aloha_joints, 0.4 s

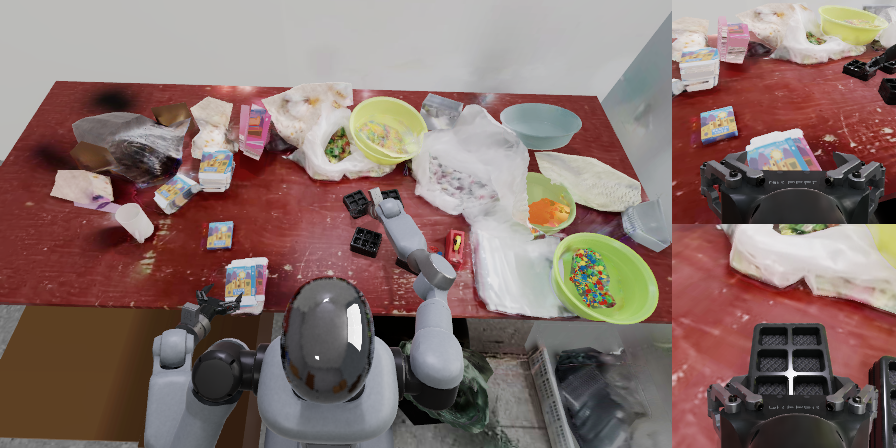R joints -9 79 -36 30 48 -28 -13, 780 -97 13, 59 32 -74, 47 -88 -1, 93. L joints 128 -72 -75 -137 -28 30 30, 309 346 201, 81 -20 -56, -25 -97 -3, 102. Camera -142 -9 1359, 52 1 -85, 3 -100 1
[2.233, -1.257, -1.301, -2.385, -0.481, 0.522, 0.526, 1.00, -0.164, 1.383, -0.620, 0.527, 0.835, -0.488, -0.232, 0.91]

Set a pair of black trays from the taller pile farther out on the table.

[2.233, -1.257, -1.301, -2.385, -0.481, 0.522, 0.526, 1.00, -0.159, 1.396, -0.622, 0.507, 0.833, -0.487, -0.224, 0.80]
